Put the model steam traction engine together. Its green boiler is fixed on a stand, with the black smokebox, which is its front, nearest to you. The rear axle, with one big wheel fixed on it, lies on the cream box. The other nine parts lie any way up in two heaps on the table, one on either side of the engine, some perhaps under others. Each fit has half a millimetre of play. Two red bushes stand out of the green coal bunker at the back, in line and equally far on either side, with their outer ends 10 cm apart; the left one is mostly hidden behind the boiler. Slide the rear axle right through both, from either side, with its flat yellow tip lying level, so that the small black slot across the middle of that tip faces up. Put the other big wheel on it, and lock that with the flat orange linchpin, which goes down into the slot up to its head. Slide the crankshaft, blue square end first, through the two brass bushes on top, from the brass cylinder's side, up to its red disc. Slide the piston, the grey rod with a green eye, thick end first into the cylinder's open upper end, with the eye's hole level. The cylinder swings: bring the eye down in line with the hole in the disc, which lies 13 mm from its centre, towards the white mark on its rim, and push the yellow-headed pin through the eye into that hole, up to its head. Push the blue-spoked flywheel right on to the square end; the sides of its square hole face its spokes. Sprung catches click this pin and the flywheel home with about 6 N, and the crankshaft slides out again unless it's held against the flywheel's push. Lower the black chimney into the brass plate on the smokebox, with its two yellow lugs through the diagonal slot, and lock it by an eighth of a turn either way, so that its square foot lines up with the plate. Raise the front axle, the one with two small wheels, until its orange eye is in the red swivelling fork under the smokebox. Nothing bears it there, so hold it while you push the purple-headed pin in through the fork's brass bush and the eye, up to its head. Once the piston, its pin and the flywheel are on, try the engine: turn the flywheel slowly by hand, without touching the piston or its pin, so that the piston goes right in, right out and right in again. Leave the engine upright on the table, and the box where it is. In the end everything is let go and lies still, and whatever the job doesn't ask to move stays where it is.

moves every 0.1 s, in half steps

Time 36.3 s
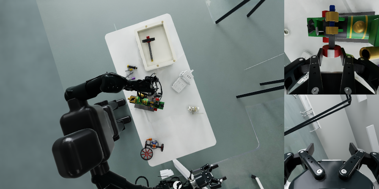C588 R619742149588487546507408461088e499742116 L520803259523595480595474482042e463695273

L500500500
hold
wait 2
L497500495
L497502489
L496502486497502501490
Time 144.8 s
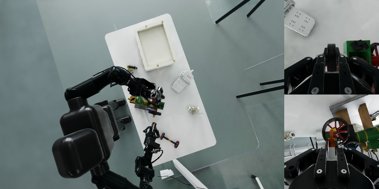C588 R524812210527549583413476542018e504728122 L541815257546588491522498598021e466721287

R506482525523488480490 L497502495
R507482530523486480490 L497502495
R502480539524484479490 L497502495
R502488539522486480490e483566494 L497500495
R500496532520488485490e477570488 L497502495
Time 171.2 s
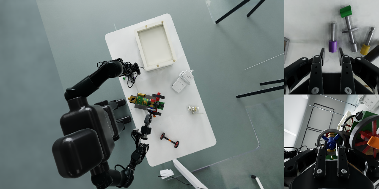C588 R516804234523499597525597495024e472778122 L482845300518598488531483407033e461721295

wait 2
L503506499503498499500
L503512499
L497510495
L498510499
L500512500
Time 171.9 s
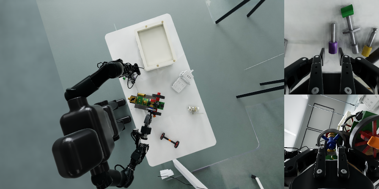C588 R516804234523499597525597495024e472778122 L482847300518598489532484407033e461722295

L500508500
L500510500
L502512501
L500510500
L500510500
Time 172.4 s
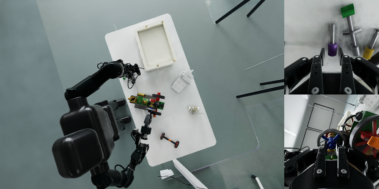C588 R516804234523499597525597495024e472778122 L482849300518598489532484407033e461725295

L498512499
L498510499
L498506499
L500506500
L500504500
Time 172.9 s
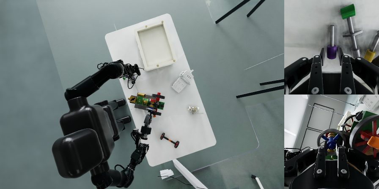C588 R516804234523499597525597495024e472778122 L482851300518598489532484407033e462727295

hold
L500502500500500500466
L500502500500500500466
L500500500500500500480
L500500500500500500480
L500500500500500500480
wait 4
L500472500
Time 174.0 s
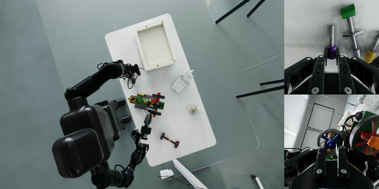C588 R516804234523499597525597495024e472778122 L482851299518598489532484407021e461726295

L500446500
L512444502501482498490
L519454500501468498490
L530468491500464500490
L539478490500464500490
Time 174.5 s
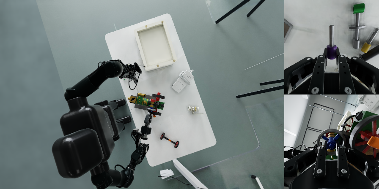C588 R516804234523499597525597495024e472778122 L486840298520598494552484416021e461716294

L542486487500466500490
L544492487500466500490
L542504487500466500490
L533512490501470498490
L520512492500480500490
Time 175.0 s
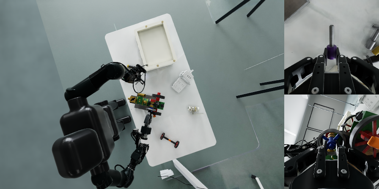C588 R516804234523499597525597495024e472778122 L495840296522598500574484435021e463717292

L508514496500492500490
L504516499
L498518499
L500516500
L500516500
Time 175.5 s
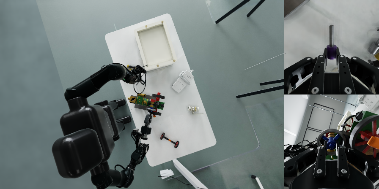C588 R516804234523499597525597495024e472778122 L496844295521598501576484437020e464721291

L502514501500498500490
L503514499
L502508501
hold
hold
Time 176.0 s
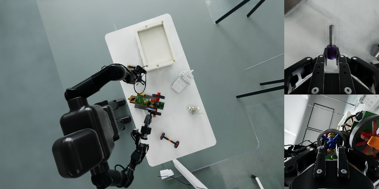C588 R516804234523499597525597495024e472778122 L497847295522598501577484438021e464723291

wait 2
L500504500
L500510500
L498514499
L500514500
L500514500
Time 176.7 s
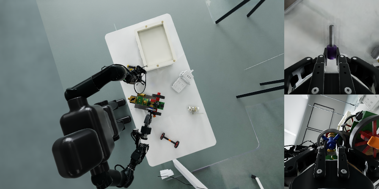C588 R516804234523499597525597495024e472778122 L497849295521598501577484438021e464725291

L501514498
L501510498
L501506498
hold
L501504498
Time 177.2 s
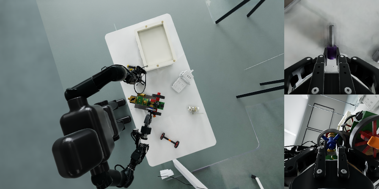C588 R516804234523499597525597495024e472778122 L496851295521598501577484438021e464728291

hold
L502502501
hold
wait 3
L500498500
L500496500
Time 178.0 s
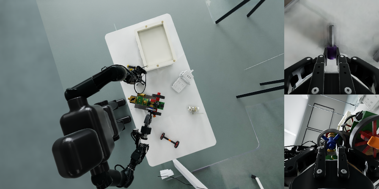C588 R516804234523499597525597495024e472778122 L497851295521598501577484438021e464728291

hold
hold
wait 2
L499498502500500500514
L499500502500500500514
L500500500500500500512
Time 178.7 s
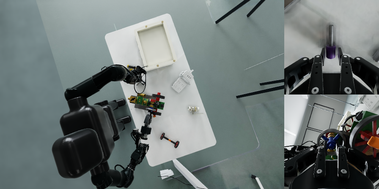C588 R516804234523499597525597495024e472778122 L497851295521598501577484438032e464727291

hold
hold
hold
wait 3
L494478500
L490454499
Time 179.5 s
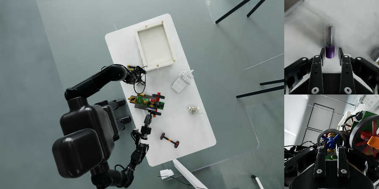C588 R516804234523499597525597495024e472778122 L496850295521598501577484438033e464726291

L470442515502508507500
L446442528501516515500
L437460538501516517488
L440478539501516515488
L447488533500512513492
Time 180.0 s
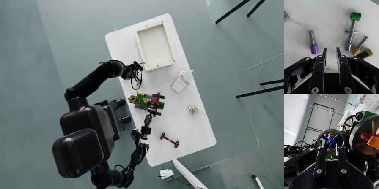C588 R516804234523499597525597495024e472778122 L482838302508600499569494428023e461714294

L454498529501510511500
L459508526501510509500
L463512521499510508500
L471510518499508508500
L481506513500504506500
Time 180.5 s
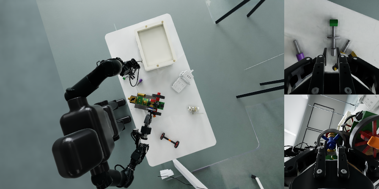C588 R516804234523499597525597495024e472778122 L473840307501600499562498422022e460714296

L492510506
L497516503
L498518499
L501516498
L501516498
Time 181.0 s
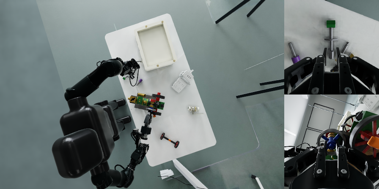C588 R516804234523499597525597495024e472778122 L472843308500600499562499422022e460717296

L500516500
L500512500
L501506498
hold
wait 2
L501506498
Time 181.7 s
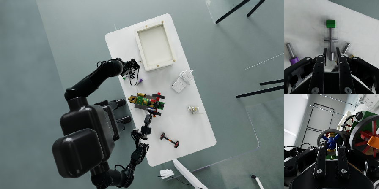C588 R516804234523499597525597495024e472778122 L472845308500600499562499422022e460720296

L501512496
L501510498
L500510500
L500512500
L501510498
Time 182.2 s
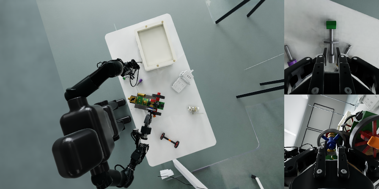C588 R516804234523499597525597495024e472778122 L472848308500600499562499422022e461722296

L501510498
L502512501
L500510500
L500510500
L503512499
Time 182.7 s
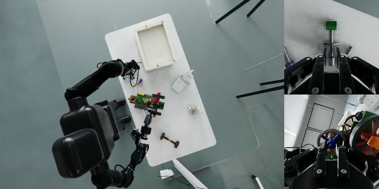C588 R516804234523499597525597495024e472778122 L472850308500600499562499422022e461725296

L503510499
L500508500
L500506500
hold
hold
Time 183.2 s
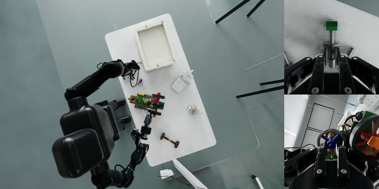C588 R516804234523499597525597495024e472778122 L472852308500600499562499422022e461726296

L500500500501500498478
L500500500501500498478
L498500499500500500489
L499500502500500500493
L499500502500500500493
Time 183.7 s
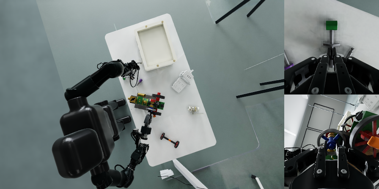C588 R516804234523499597525597495024e472778122 L472852307500600499562499422007e461726296

L499500502500500500493
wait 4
L500472500
L500446500
L503448499501482498493
L499464496500468500493
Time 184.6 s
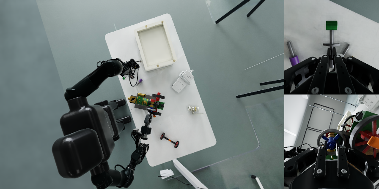C588 R516804234523499597525597495024e472778122 L472845308500600499566499425007e460719296

L494474485500464500493
L494478481500464500493
L489484475498464499493
L489486475498464499493
L486492472500464500493
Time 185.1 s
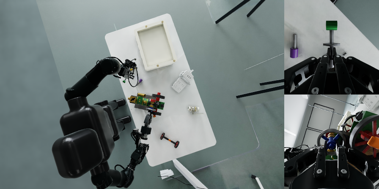C588 R516804234523499597525597495024e472778122 L469840302501600499589499455007e458713298

L486496472500464500493
L486508474497466501493
L490516480500466500493
L493512489500480500493
L496512492497494501493e495514509
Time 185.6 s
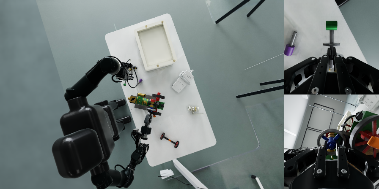C588 R516804234523499597525597495024e472778122 L467842298501600499598499478007e457715299

L501516498
L499518497
L499516497
L501514496
L501514498
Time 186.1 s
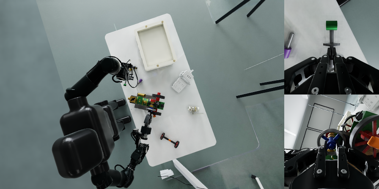C588 R516804234523499597525597495024e472778122 L467846298501600499598499479007e457718300

L501514496500498500493
L499508496
L501502496
hold
hold
L501506498
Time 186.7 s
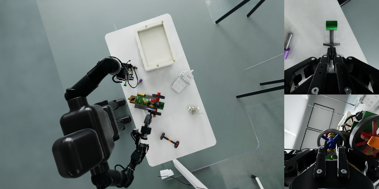C588 R516804234523499597525597495024e472778122 L467847298501600499598499480007e458720299

L501512498
L499514497
L499514496499500502493
L501514496
L501514496
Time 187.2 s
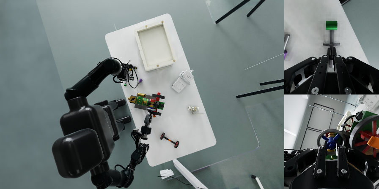C588 R516804234523499597525597495024e472778122 L467850298501600499598499480007e458723299

L499510497
L499508497
L501504498
L501504496
L501504496
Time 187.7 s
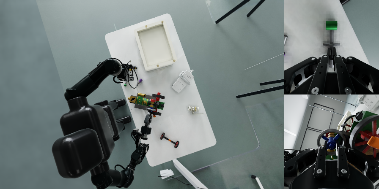C588 R516804234523499597525597495024e472778122 L467852297500600499598500480007e458725299

L501502498
hold
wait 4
L500500500500500500514
L500500500500500500514
L500500500500500500511
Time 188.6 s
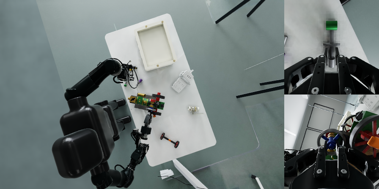C588 R516804234523499597525597495024e472778122 L467852297500600499598499480019e458724299

hold
hold
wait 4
L500470500
L499440502
L511440516505510497500
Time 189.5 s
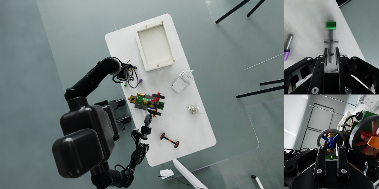C588 R516804234523499597525597495024e472778122 L467847297500600499598500480020e458719299

L518454527508520496500
L519476525509530497500
L515492524509534497500
L515500518509536497500
L517498518512536496500
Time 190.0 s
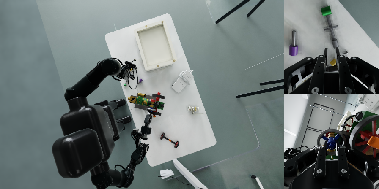C588 R516804234523499597525597495024e472778122 L471841304505600507587499452020e459714296

L520498517512538496500
L518498515509538497500
L521498513510538495500
L523496512510536495500
L521496507509536497500
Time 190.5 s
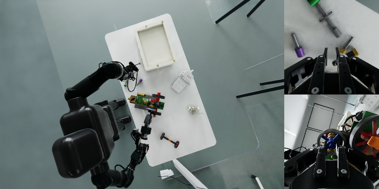C588 R516804234523499597525597495024e472778122 L476841307512598513566502425020e462715292

L523496508509538497500
L523496506508538496500e505502491
L526496504508538496500e504502493
L525498500506536496500
L525498496506536496500
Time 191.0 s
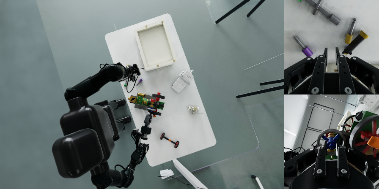C588 R516804234523499597525597495024e472778122 L483840308520597513537505407020e464715289

L520498492508538496500
L520498490508538496500
L518498485507538498500
L518498485504538499500
L515498482504538499500
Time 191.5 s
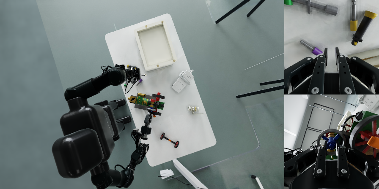C588 R516804234523499597525597495024e472778122 L487840305526596510506509401020e466717285

L513498481505538497500e501502496
L506500477505538497500e500502500
L503502478503536497500
L495504477504538501500
L491504478504538501500
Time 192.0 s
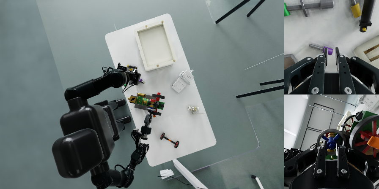C588 R516804234523499597525597495024e472778122 L490840299531595503468514406020e468718282

L491504478504538501500e499502502
L488504479503538503500e497500509
L487502481502536501500
L486502485502536501500
L480506485503538503500e497502509
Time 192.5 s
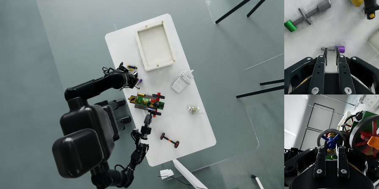C588 R516804234523499597525597495024e472778122 L486841294529596495437515424020e468719281

L479504487503538503500e494498517
L482502490501534503500
L482502492501536503500
L479504493501538504500e496500511
L477504492503538505500e491496520
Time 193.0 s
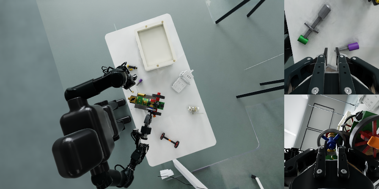C588 R516804234523499597525597495024e472778122 L481842290521597487414513451020e467719283

L482500496503534505500
L480498496501536504500
L481494500501538504500e494492513
L478494501502536507500e489486520
L485490501503534505500
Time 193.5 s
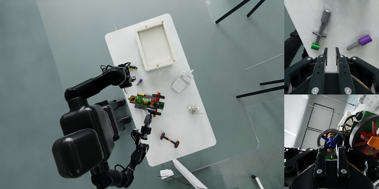C588 R516804234523499597525597495024e472778122 L476842290511598483402508480020e466718285

L485488501502536507500
L482488502502538507500e494486506
L482488504504538508500e491484514
L480492504502530507500
L475494504500528506500
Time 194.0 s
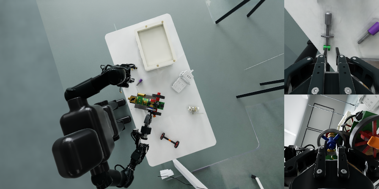C588 R516804234523499597525597495024e472778122 L469839290497599483401500516020e466715286

L482498504501518504500
L493510502e492504516
L498518499e490512522
L498518499
L497516501
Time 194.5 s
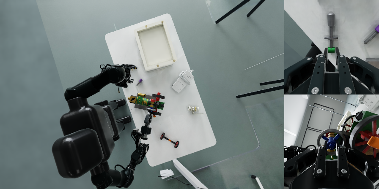C588 R516804234523499597525597495024e472778122 L467842290495599484402499521020e465718288

L497514501
L498514499
L501514498
L501512498
L500506500
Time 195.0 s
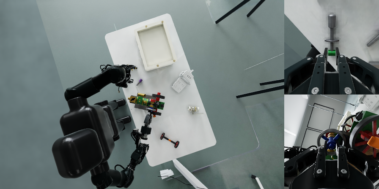C588 R516804234523499597525597495024e472778122 L467845290495599484402498521020e465721288

hold
hold
hold
L502506501
L502512501
L501512498
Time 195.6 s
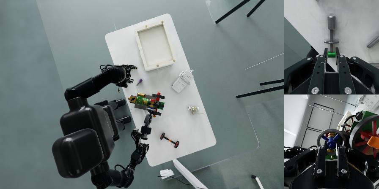C588 R516804234523499597525597495024e472778122 L467847291495599484402499521020e465722288

L501512498
L500514500
L500512500
L499512497
L501514498
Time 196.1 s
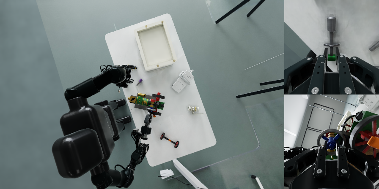C588 R516804234523499597525597495024e472778122 L467850291495599484402499521020e465725289

L501512498
L501508498e495506509
L499508497e494506511
L500504500
L499502502
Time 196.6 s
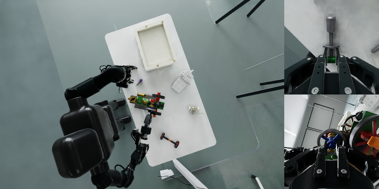C588 R516804234523499597525597495024e472778122 L467852290495599484402499521020e465727290

L499500502501500498480
L498500499501500498480
L498498499500500500491
L499498502500500500493
L502500501500500500493
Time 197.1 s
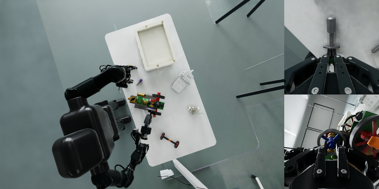C588 R516804234523499597525597495024e472778122 L467852290496599484402499521007e465726290

L500500500500500500493
hold
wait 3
L500472500
L502444501
L523432501495484496493
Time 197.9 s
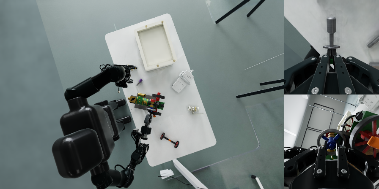C588 R516804234523499597525597495024e472778122 L467847290496599484402499521007e464722290

L536434499490470492493
L551438500487466489493
L558444498486466491493
L566448499488466492493
L568450499489468490493e468472532
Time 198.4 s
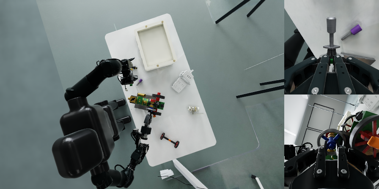C588 R516804234523499597525597495024e472778122 L481831289509596473401506488007e459710295

L566450499489468490493e466476533
L568450499487464489493
L568450498487466489493
L566452499488466492493
L563450494488466492493
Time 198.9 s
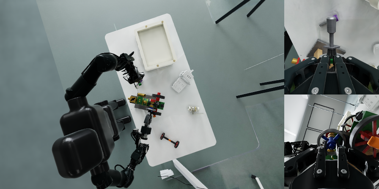C588 R516804234523499597525597495024e472778122 L497819289526591468410511457007e453704300

L561448487488468492493
L556448477488468492493
L554448472486468491493
L548448463486468491493
L546448458488466492493
